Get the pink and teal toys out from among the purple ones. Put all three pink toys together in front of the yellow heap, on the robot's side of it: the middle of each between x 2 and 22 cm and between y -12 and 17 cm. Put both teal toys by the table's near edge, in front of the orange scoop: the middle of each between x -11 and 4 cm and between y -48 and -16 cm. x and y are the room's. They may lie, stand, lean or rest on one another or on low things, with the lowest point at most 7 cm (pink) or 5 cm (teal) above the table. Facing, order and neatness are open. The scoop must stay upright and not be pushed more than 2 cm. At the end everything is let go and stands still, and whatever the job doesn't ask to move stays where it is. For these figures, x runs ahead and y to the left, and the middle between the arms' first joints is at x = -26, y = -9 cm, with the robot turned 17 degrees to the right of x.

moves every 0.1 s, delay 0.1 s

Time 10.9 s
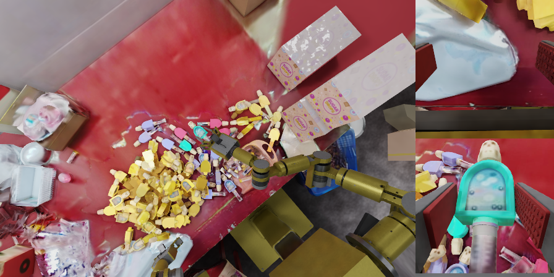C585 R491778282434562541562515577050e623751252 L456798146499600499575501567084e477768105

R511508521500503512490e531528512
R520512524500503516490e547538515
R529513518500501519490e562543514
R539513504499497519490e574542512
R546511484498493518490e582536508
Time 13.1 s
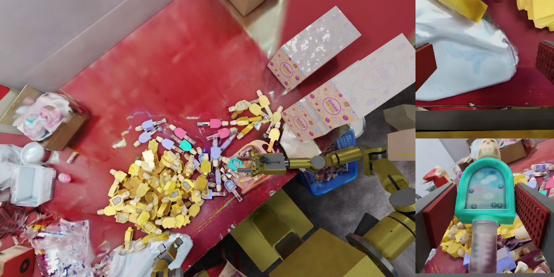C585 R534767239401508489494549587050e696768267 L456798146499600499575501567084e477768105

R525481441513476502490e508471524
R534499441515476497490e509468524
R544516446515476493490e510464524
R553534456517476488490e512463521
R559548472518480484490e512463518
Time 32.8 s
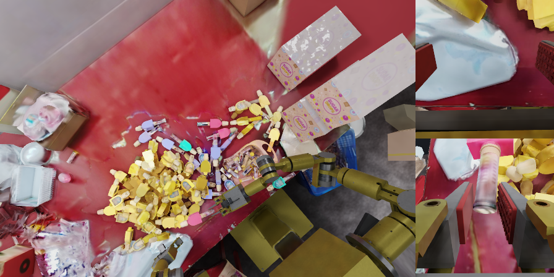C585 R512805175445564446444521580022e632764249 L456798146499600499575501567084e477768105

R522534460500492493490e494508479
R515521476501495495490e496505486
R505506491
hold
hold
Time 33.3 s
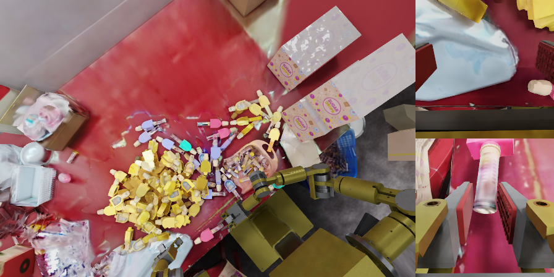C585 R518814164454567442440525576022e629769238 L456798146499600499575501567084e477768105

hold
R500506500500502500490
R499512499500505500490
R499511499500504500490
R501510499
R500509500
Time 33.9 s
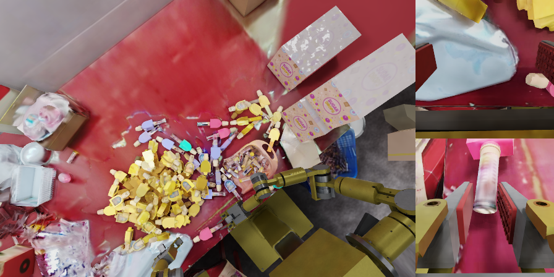C585 R517818164451567444444525579022e631771237 L456798146499600499575501567084e477768105

R500508500e503506493
R500506500e503506492
R500503499500501500514
R500501500500500500510
R500500500500500500509
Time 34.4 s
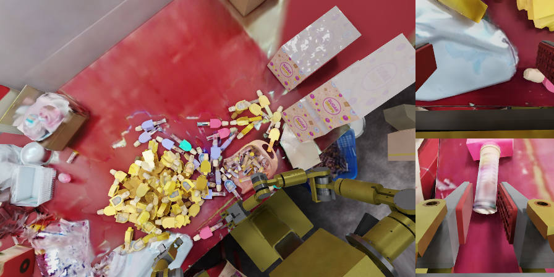C585 R518821164451567445444524579030e632773235 L456798146499600499575501567084e477768105

hold
hold
hold
R500495500
R500491500
R500483500
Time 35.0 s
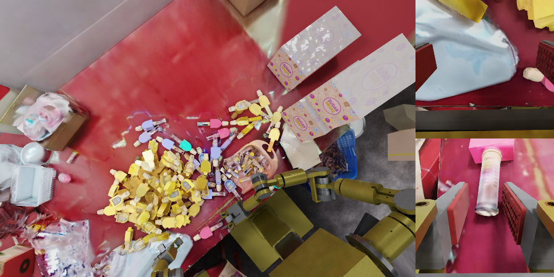C585 R518819164451567445445525580030e631772236 L456798146499600499575501567084e477768105

R500477500
R499469507500500500540
R498463513500500500540
R496462520500500501540
R497466524500500501523
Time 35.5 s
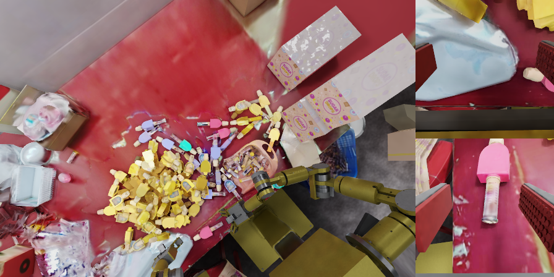C585 R517803169451567444444525579072e628766241 L456798146499600499575501567084e477768105

R497468528500500500511
R497469529
R496470531e497475526
R496471532e498473528
R496473534
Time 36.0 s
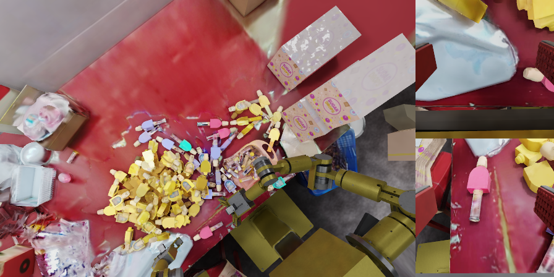C585 R515786184451567444444525579081e625756251 L456798146499600499575501567084e477768105

R496472534
R497473533
R497473533e501473521
R497484520e501481515
R499498506
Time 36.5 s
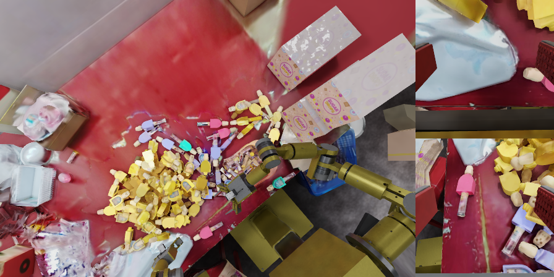C585 R514773200451567444444525579081e625745259 L456798146499600499575501567084e477768105

hold
hold
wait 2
R492507520501505501500e505502503
R476525574503517502500e516507511
R471547638507529503500e530511518
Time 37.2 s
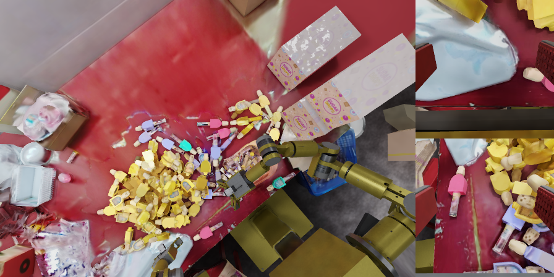C585 R508778213444567452453522586081e628746262 L456798146499600499575501567084e477768105

R486534596505519501500e521508513
R501539611507521500500e524507513
R513554669512531502500e536511518
R518538611508520500500e526507512
R525528582507514499500e519504508
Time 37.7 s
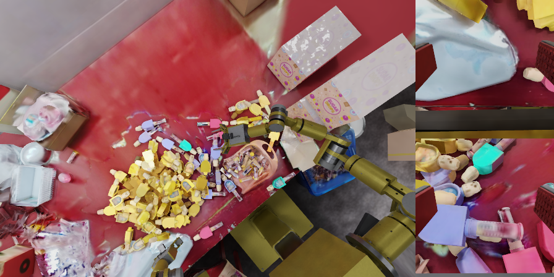C585 R508801281429570492495507600081e642750270 L456798146499600499575501567084e477768105

R524524580507513499500e517503507
R515513540503507499500e509501504
R502502506
R501500500
hold
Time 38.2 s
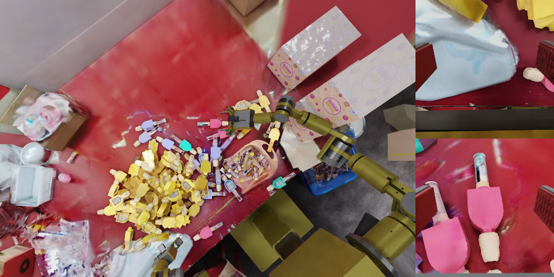C585 R513806300429570504506500600081e646751272 L456798146499600499575501567084e477768105

hold
hold
R495504501
R490507501
R489507500
R490508501
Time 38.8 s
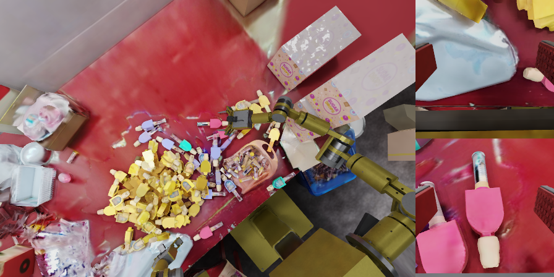C585 R510809301429570505506500600081e643750271 L456798146499600499575501567084e477768105

R490508501
R489508500
R490509500
R492511500
R493510500
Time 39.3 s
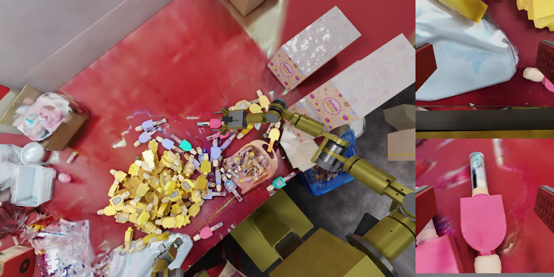C585 R505814302429570505506500600081e637748268 L456798146499600499575501567084e477768105

R495511499
R497513499
R499513500
R500511500
R500509500
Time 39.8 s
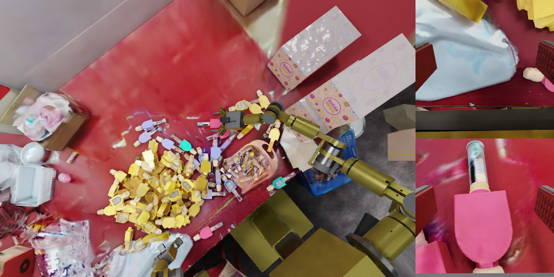C585 R504820302429570505506500600081e634747266 L456798146499600499575501567084e477768105

R499508499
R499506499
R500502499500500499460
R500500500500500499460
R500499501500500500465
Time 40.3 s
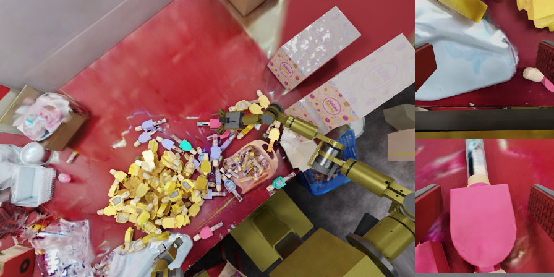C585 R503822302429571505507500600053e633747265 L456798146499600499575501567084e477768105

R500500500500500500484
R500500500500500500489
R500500500500500500489
R500500500500500500489
R500498500
R500495500
R500484500
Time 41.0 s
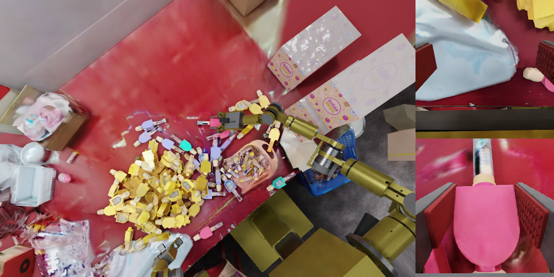C585 R503821301429571504507501600049e633746266 L456798146499600499575501567084e477768105

R500475500
R500467499
R500462497
R500462491
R501463485
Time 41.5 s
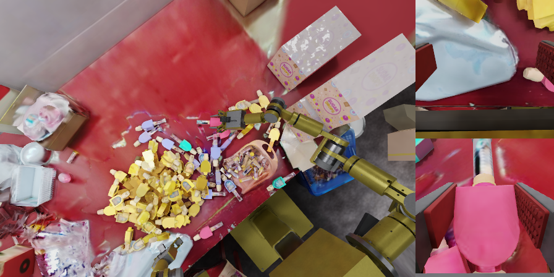C585 R503804299429571504507501600049e636745269 L456798146499600499575501567084e477768105

R501468479
R501470474
R500480479
R500491487
R500494488
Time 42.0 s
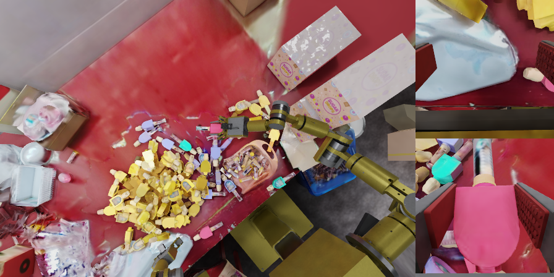C585 R504791288429571504507500600049e639744272 L456798146499600499575501567084e477768105

R500494489
R501494490e503497503
R501495491e503497503
R500496493
R500496493
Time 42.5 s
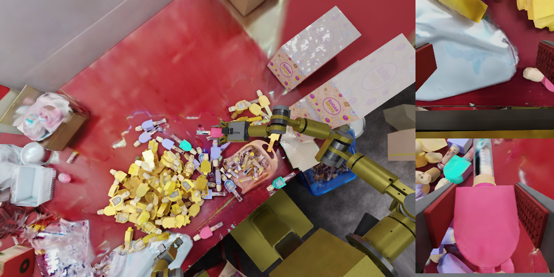C585 R504789283429571504507501600049e639743272 L456798146499600499575501567084e477768105

R500497493
R500498493
R500498494
R500498494
R500499495
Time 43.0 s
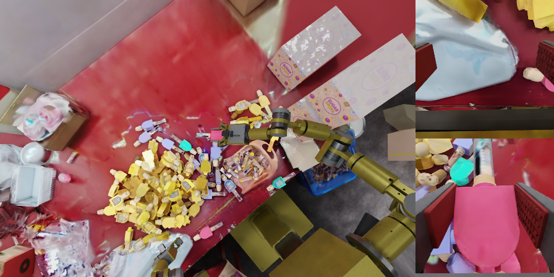C585 R504787280429571505507500600049e639743272 L456798146499600499575501567084e477768105

R501499496
R500498496
R500498496
R500499497
R500499497
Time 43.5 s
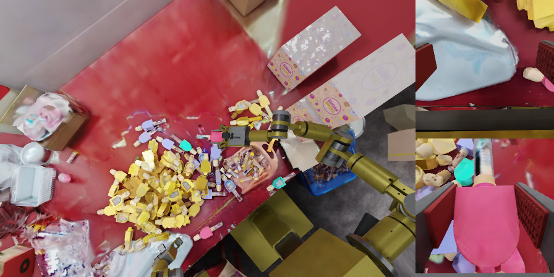C585 R504786278429571505507500600049e639743272 L456798146499600499575501567084e477768105

R500500497
R500500498
R500499498
R500499498
R501499498
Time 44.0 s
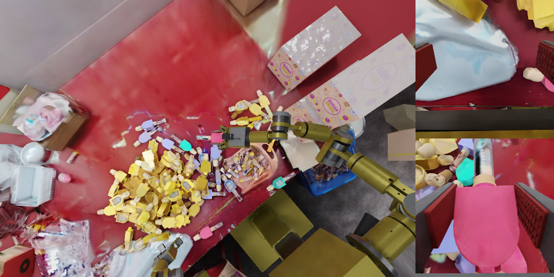C585 R504786277429571505507500600049e639744272 L456798146499600499575501567084e477768105

R500499497
R500500498
R501500498
R500499498
R500499498
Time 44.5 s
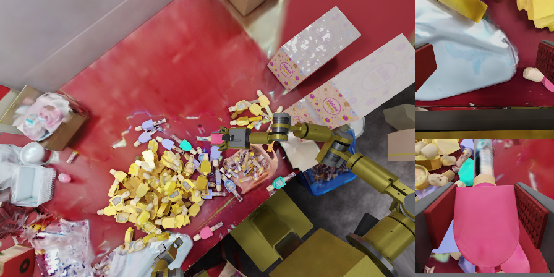C585 R505786275429571505507500600049e639744272 L456798146499600499575501567084e477768105

R500499498
hold
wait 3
R498503476501495499490e496504495
R496507420506482497490e485512483
R499504366510470497490e473519469
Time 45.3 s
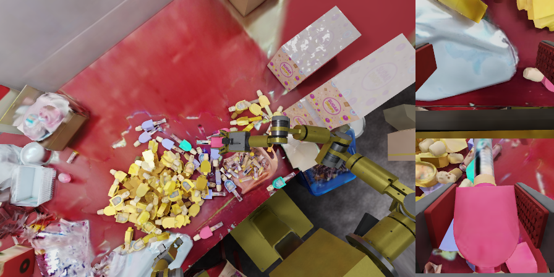C585 R504787260431572500495496600049e636746268 L456798146499600499575501567084e477768105

R508496344511465499490e469521461
R514485360511468502490e472517461
R513486410507480502490e482510473
R505493465502493501490e493504489
R501498494
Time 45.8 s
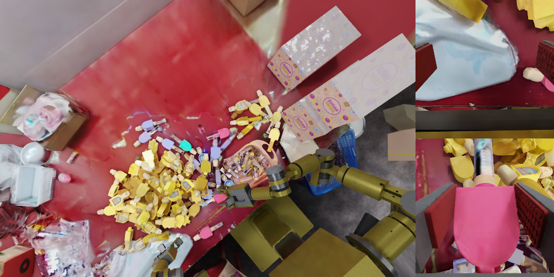C585 R510783203435574480452481586049e625753254 L456798146499600499575501567084e477768105

hold
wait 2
R499511493498497500490e502505497
R497535474494493498490e504516489
R497559456490490496490e504525479
R499569446488489496490e506529473
